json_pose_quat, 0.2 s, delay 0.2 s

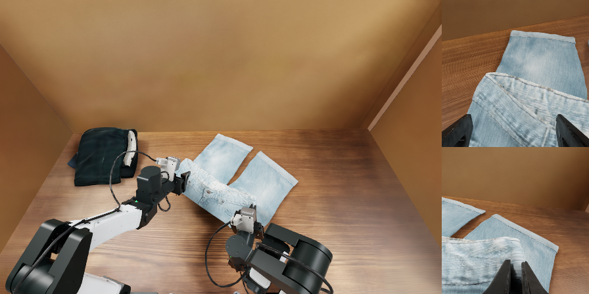R 266 -158 139, 94 -33 -5, -31 -92 23, 9. L 406 103 153, 83 -38 -41, -39 -92 6, 62. Camera -41 -67 838, 64 2 -77, 1 -100 -3
{"right": {"position": [0.266, -0.158, 0.139], "rotation": [0.193, 0.722, -0.039, 0.663], "gripper": 0.009}, "left": {"position": [0.406, 0.103, 0.153], "rotation": [0.133, 0.827, -0.152, 0.524], "gripper": 0.062}}

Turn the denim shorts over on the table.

{"right": {"gripper": 0.000}, "left": {"position": [0.402, 0.075, 0.175], "rotation": [0.064, 0.880, 0.118, 0.455], "gripper": 0.079}}
